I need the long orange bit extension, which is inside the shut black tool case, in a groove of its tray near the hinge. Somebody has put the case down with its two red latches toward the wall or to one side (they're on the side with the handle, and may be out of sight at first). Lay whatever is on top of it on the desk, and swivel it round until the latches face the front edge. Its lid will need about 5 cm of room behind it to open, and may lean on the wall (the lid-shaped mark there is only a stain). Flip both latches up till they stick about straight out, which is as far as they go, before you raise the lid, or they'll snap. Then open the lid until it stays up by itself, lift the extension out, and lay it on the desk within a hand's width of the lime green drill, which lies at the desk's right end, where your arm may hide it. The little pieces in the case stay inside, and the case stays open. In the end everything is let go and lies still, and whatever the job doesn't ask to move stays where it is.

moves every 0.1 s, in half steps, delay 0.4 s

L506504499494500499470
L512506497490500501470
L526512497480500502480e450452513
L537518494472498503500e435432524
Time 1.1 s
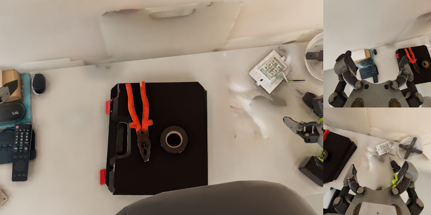C576 R584711302468556576592499539121e588701181 L412677310513557581599499485121e402686196

L539522490465498507500
L543522492463500506500
L545520494465500507500e452412560
L545520494465498505500e446384555
L535522491463498508500
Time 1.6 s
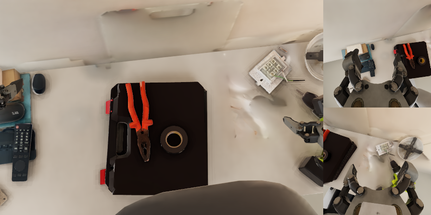C576 R584711302468556576592499539121e588701181 L418681308511570570599497488090e394677201

L535522493463498508500
L537520494465498509500
L535520495465496509500
L535520495465496509500
L537520496465496509500
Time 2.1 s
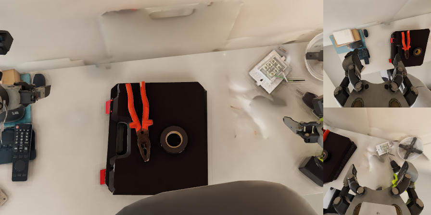C576 R584711302468556576592499539121e588701181 L430687305508590542599496491090e386656216

L539522496471496509500
L541524496475496508500
L545530492483496504500
L547532493492494503500
L551536491496494500500e524492526
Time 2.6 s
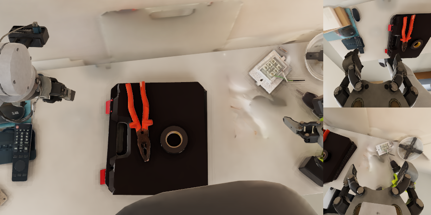C576 R584711302468556576592499539121e588701181 L441694302502599511600498496090e389635234

L551538489e522490524
L545534490500496502500
L551534489500496502500
L552540487498496500500
L554540487498496500500
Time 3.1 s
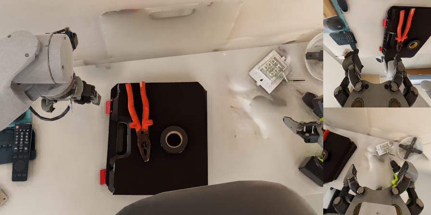C576 R584711302468556576592499539121e588701181 L453702300500600501600500501090e398631245

L552540487500496500500e537464530
L552538487500496498500e547428533
L539538494502494504500e553434533
L537538496501494506500
L537538494
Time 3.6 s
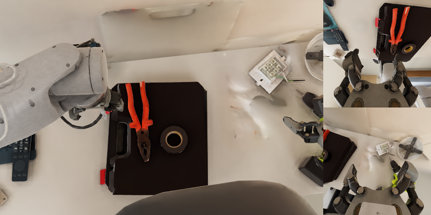C576 R584711302468556576592499539121e588701181 L466711298500600501600500506090e404633251

L533534493500496502500
L525528494
L519524496
L517522496498496500500
L515522493e523494510
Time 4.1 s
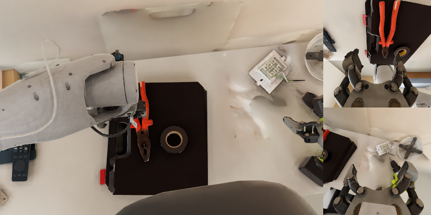C576 R584711302468556576592499539121e588701181 L478720296499600502599500510090e416624258

L508518497e521488508
L506510501
L504508500
L506508499
L506512497500498500500e523480506
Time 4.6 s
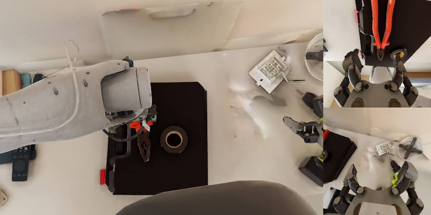C576 R584711302468556576592499539121e588701181 L483726295500600500599500513090e422624261

L508512497e529474507
L498506504
L498502504
hold
hold
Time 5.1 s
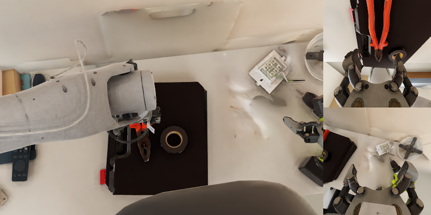C576 R584711302468556576592499539121e588701181 L485728294500600500599500513090e425623262

hold
L502508500
L504518500
L506538499
L504554496498502500500e535510511
L501554494e537504512
L492544499
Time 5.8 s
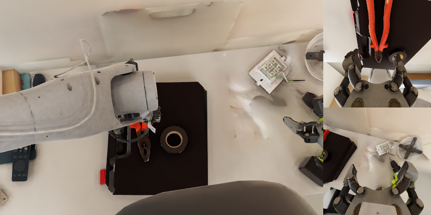C576 R584711302468556576592499539121e588701181 L485729295499600502599501514090e428621263

L496528502
L500518496
L500508500500502500460e516492502
L500504500500502500460e514490501
L496500502502500502460
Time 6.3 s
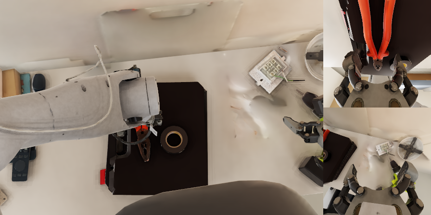C576 R584711302468556576592499539121e588701181 L486740295500600501599500513090e433624265

L500500500502500500460
L500500500500500500460
L500500500500500500460
L500486502
L500474500
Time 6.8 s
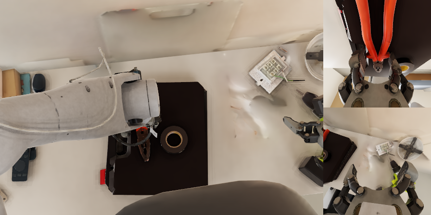C576 R584711302468556576592499539121e588701181 L486742295499600501599501512063e435624265

L502448502
L504432502e503438488
L504440504e511440489
L497456506
L498480500
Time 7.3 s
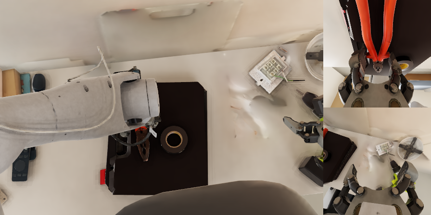C576 R584711302468556576592499539121e588701181 L486738294499600501599501512063e435622265

L500492500
hold
hold
hold
L492498495
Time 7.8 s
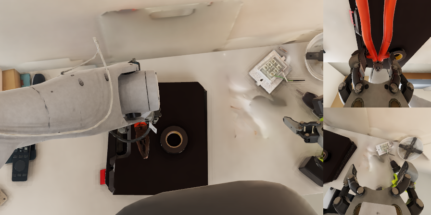C576 R584711302468556576592499539121e588701181 L486728295499600501599501512063e435612263

L487498493
L469500487
L458500482e483474486
L444502474e477470484
L438500474
L436500472
L438500472
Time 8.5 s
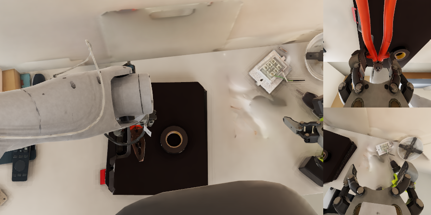C576 R584711302468556576592499539121e588701181 L482728293500600501599500512063e432611262

R494500499498498496481 L440500472
R486502497499494492481 L440502472
R470502495500488482488 L440502474500502500490
R461504492497482474500 L438500472
R451502489495476471500 L438500472
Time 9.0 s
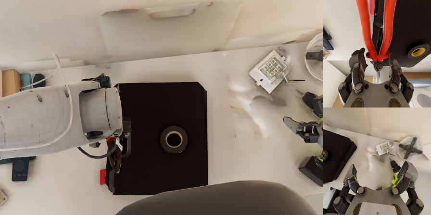C576 R584711302469557576592499539118e589701181 L468728286499600501599500512063e423605256

R449500491497476470500 L441502470
R449500491497476470500 L441502470
R445500491497474472500 L439500470e452498461
R447500491497472472500 L438500472e452500459
R447500491495472471500e558488548 L441502470
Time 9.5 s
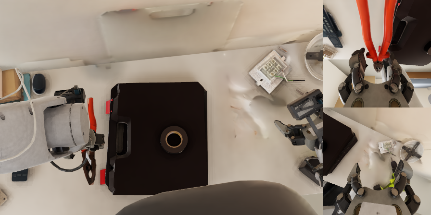C576 R576712300471565570585483550103e593700183 L453729279500600501599500511063e413602249

R450500493495472471500e565484559 L444506472
R451500491495470469500 L446510473500502502490
R451500491497470472500 L460532480
R448498493496470476500e548480581 L471552485e480540504
R454500496496472478500e550472585 L483568488e484556517
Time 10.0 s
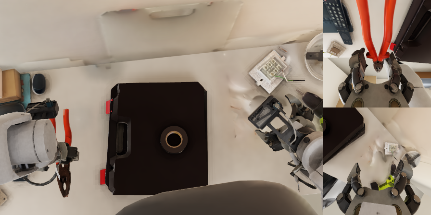C576 R563714297474576560565467569103e602699192 L438729272500600501599500511063e403602241

R466502497496474478500 L497574492
R472502497496480483500 L502564496
R468502497496480483500e558432600 L502564496
R468504497494474479500e557414618 L500570498
R482500500498480482500 L501554494e499550514
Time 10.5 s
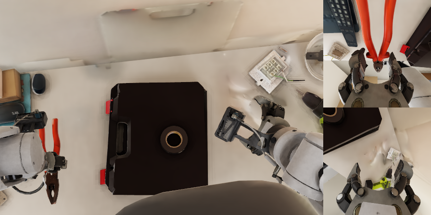C576 R551715294478584550537459583103e613694210 L430740268499600502599501510063e399608240

R480498504498480482500 L501542494e497540508
R460504494494472481500e502428605 L504542498
R460500500494468479500 L502532498
R459498504494468479500 L502518498
R454500501494468481500e463440591 L502506500500500498518
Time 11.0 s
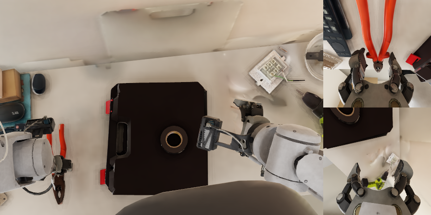C576 R543716292481589541515461591103e622680232 L429755268498600501599501510063e400620246

R452500499494466481500 L502502500500500498518
R452502499494466483500 L500500500500500500515
R450504497491466485500
R452508493489466485500e444464555 L500496500
R452508495491466485500e441466550 L502490500
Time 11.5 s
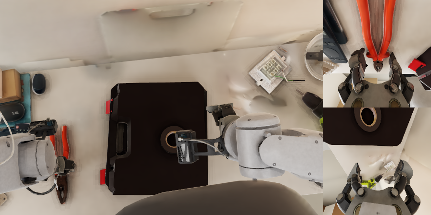C576 R532718289487595529483469594103e616666255 L430760268499600501599501510070e401625247

R452510495491464487500 L500476498
R450512493489464489500 L500464498
R455516492487468491500 L498446500
R458518494489472493500e447462531 L498432500
R470514497492480495500e459454526 L498444502e479466466
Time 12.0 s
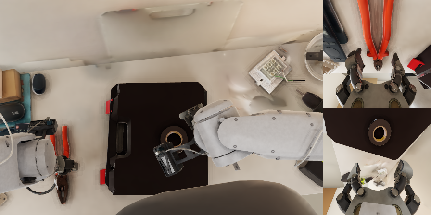C576 R521720287493598517451482585103e603658269 L430758268499600501599501510079e400623247

R484508502497482494500 L500452502e479476468
R484510500495484493500 L502456500
R484512496494486495500e471472513 L502460504
R486510499496490498500e475464514 L498468500
R493506505498490496500 L498474498
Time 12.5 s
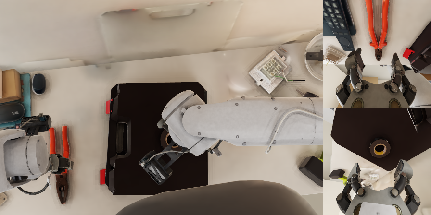C576 R511724285496600506430493571103e591652276 L430745268499600501599501510079e397614241

R496504504500494498500 L498486498
R496504500500496500500 L498488498
R496504500e485462507 L498488498
R496504498498496500500e481454508 L500488500
R499500508500496496500 L498488498
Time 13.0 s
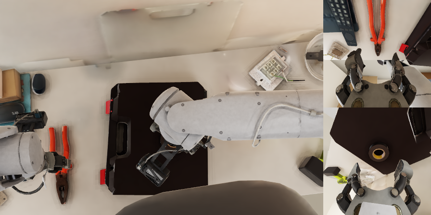C576 R508726285499600502423498564103e585647279 L430737268499600501599501510079e395609236

R497502506500496498500 L498488496
R496504500498496498500 L498488498
Re490480503 L498492498
Re492480503
R502498504
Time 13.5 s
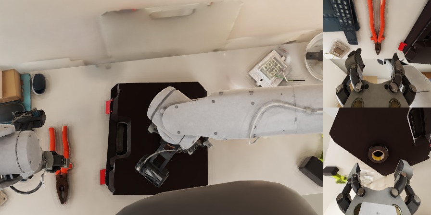C576 R507727284499600500421499562103e583642280 L430734268499600501599501510079e395607234

hold
hold
hold
hold
hold
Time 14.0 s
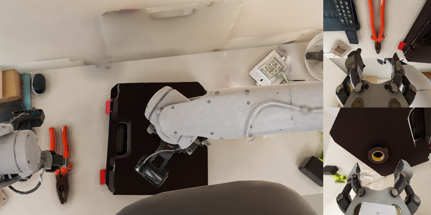C576 R507727284500600499420501560103e581640280 L430732268499600501599501510079e395606233

R502510502
R504518504
R508536505
R508548503
R508550499e492512499
R504544496e488504501
R504526502
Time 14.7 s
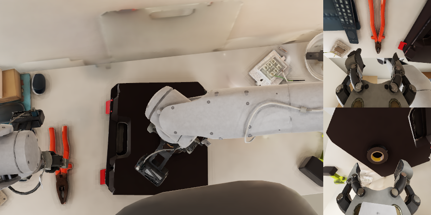C576 R507730285500600500420500561103e581641280 L430732268499600501599501510079e395606233

R502514500
R500508498500500500460
R500504498500500500460e496490502
R500502500500498500460e496488502
R502500502502498500460
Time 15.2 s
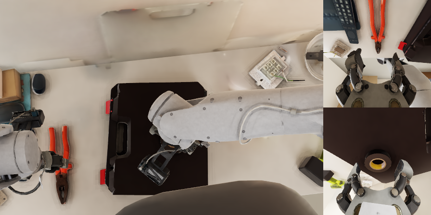C576 R508739286500600500420500561103e579644280 L430732268499600501599501510079e395606233

R502500502502500500460
R502500502500500500460
R502482502
R502464502
R498454500
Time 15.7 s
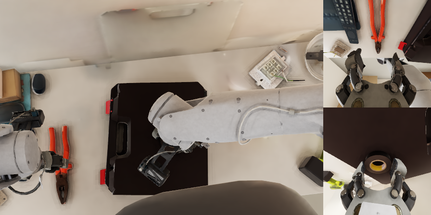C576 R508740285500600499420500560076e579643280 L430732268499600501599501510079e395606233

R498454500
R498472500e498466500
R498488500e496476502
hold
R498498496
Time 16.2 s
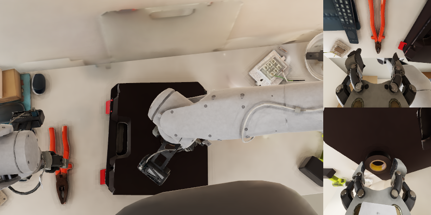C576 R508733285500600499421501561076e579639280 L430732268499600501599501510079e395606233

R499500494
R499500494
hold
hold
hold
hold
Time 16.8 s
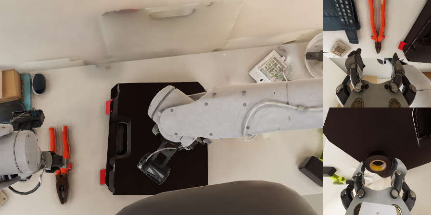C576 R508731286500600500420500560076e579636280 L430732268499600501599501510079e395606233

R505500507
R511500513
R523500530
R532500543e516484498
R539502552e520482496
R544500559
R546500559
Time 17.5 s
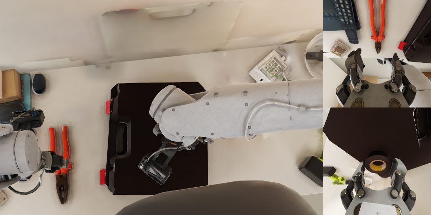C576 R509731286500600499420500560076e580635280 L430732268499600501599501510079e395606233

R545502557
R543502554e515486495
R543502554e504470496
R548498561
R548498561
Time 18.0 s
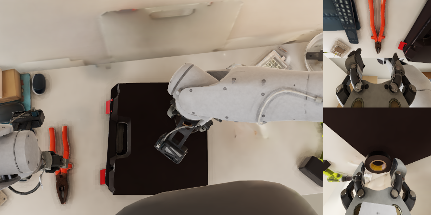C576 R518731299500600499420500559076e585633279 L430732268499600501599501510079e395606233

R546500559
R548500559
R547500557
R547500557
R545500557
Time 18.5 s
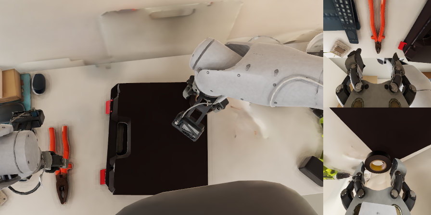C576 R528732311499600499420500560076e587629278 L430732268499600501599501510079e395606233

R545500557e484490502
R545502555e478488504
R548500559
R539514550
R532530541
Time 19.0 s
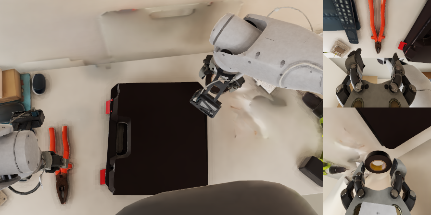C576 R538732324499600499420500560076e586627278 L430732268499600501599501510079e395606233

R520556520e465530509
R513570511e461538508
R510556503
R506556501
R502566502
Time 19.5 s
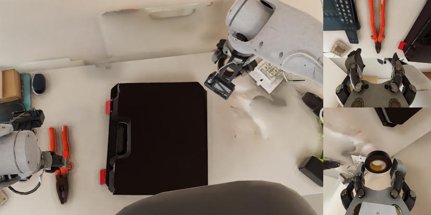C576 R547736336499600499420499560076e581630280 L430732268499600501599501510079e395606233

R502556496
R502544496 L506494503500500500461
R504540504e476530498 L510488505500502500461
R504532500e478520498 L525480514500504500473
R504518498 L536474522500504500492
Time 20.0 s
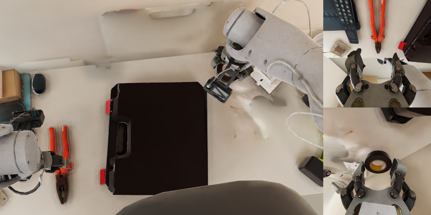C576 R548751336499600499420500560076e575639281 L430732268499600501599501510079e395606234

R502504502502500498518 L549478531502506500500
R502502502502500500518 L553486533502506500500
R502500500500500500516 L557496532500506498500
L557502532500506498500
R504494502 L557508532500506500500
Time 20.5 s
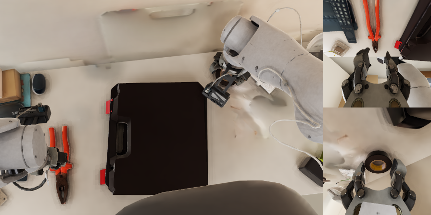C576 R548758336500600499420500560077e571645280 L435728270499600501600501508040e397605236

R504488502 L557512530500506500500e532524541
R502474502e496470502 L555516530500506500500e530528539
R502464500e496460502 L556520528500506498500
R504444504 L552524525500506498500
R502432502 L546528523500506500500
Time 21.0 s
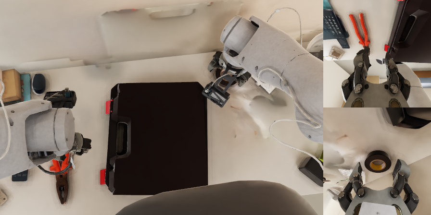C576 R548757336500600500420500560093e571643281 L448728278499600501600501503040e406606246

R504442502 L533522515
R502450502 L525520511
R502456500 L519520510498502500500
R500458502 L517520508
R500466500e492468495 L514516505
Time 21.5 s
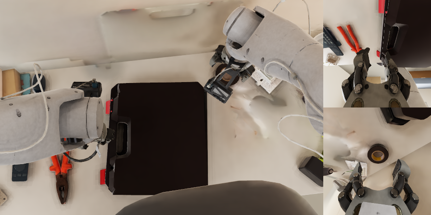C576 R548746336500600500420500560093e572633281 L460733285499600502600501498040e414612254

R500474498e486472495 L512514505500502498500
R504484502 L510508503
R500488500 L508506503
R500488500 L508508503
R500486500 L506508503
